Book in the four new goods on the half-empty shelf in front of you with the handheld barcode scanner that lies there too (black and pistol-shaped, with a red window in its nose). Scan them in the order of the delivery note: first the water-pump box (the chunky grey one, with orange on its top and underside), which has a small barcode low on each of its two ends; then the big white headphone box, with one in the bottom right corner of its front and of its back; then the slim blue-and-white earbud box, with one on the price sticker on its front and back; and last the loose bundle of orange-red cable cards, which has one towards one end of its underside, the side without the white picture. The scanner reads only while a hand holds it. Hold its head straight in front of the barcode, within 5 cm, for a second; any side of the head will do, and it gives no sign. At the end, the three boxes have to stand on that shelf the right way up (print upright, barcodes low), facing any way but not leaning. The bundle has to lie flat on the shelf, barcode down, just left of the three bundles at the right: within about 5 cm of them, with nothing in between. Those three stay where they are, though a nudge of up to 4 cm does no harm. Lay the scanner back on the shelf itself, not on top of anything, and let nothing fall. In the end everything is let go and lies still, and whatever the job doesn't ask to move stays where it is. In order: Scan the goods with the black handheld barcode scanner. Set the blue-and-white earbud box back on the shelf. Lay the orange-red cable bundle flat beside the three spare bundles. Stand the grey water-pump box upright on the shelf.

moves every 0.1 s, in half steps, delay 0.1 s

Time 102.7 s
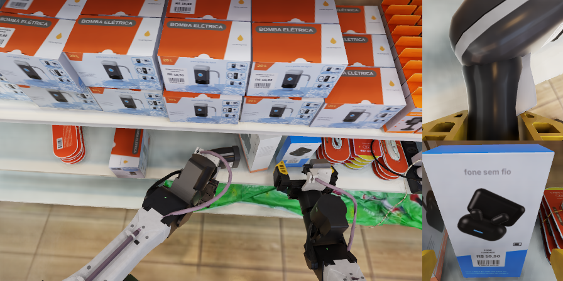C561 R557667326495517598600498505094 L498679319529576558589500455034

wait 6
R499496510504500502500
R495490520506498502500
R496498528
R496504532
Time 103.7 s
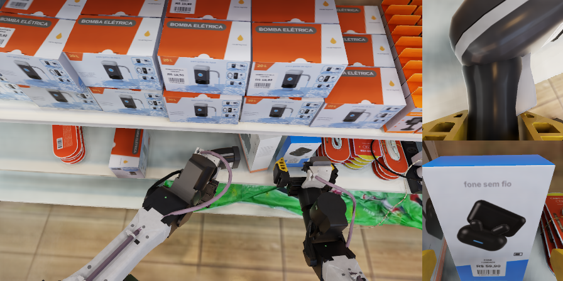C561 R557666330495514599600498505094 L498679319529577557589500455034

R497514538496500500500
R499520542
R500516528
R501510512
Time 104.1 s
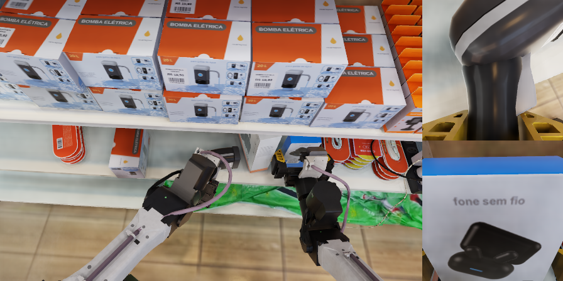C561 R556668336495515599600498505094 L498679319529577557589500455034

R502504502
hold
hold
R502504500
